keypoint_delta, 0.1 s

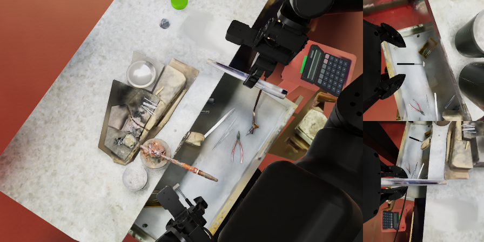R 216 812 304, -9 99 -6, 44 9 89, 28. L 11 939 -112, -9 99 11, 77 0 63, 91. Camera 875, 0 98 20, 100 0 0

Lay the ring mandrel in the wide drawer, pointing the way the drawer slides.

R532508481516503526493498475 L500500500496500497503500503
